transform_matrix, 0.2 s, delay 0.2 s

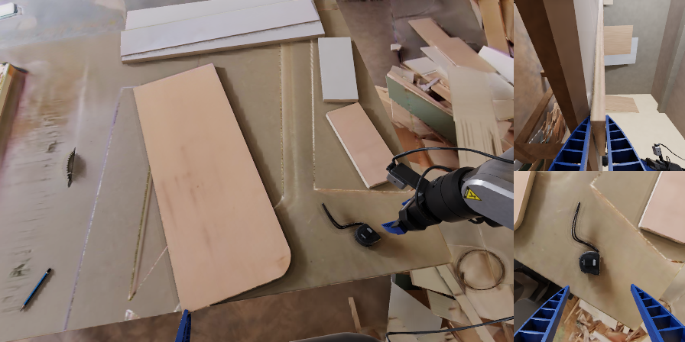R 340 -357 164, 20 19 -96, 54 -84 -5, 79. L 211 205 6, 97 -26 -2, 2 -1 100, 18. Camera 150 -27 882, 46 -2 -89, -15 -99 -6
right matrix: 0.819 0.539 0.199 0.340 0.507 -0.841 0.190 -0.357 0.269 -0.055 -0.961 0.164; gripper: 0.079
left matrix: 0.258 0.019 0.966 0.211 0.966 -0.006 -0.258 0.205 0.001 1.000 -0.020 0.006; gripper: 0.018

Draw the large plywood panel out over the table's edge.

right matrix: 0.819 0.538 0.198 0.340 0.507 -0.841 0.189 -0.357 0.268 -0.055 -0.962 0.164; gripper: 0.080
left matrix: 0.253 0.016 0.967 0.170 0.968 0.000 -0.253 0.207 -0.004 1.000 -0.015 0.006; gripper: 0.000
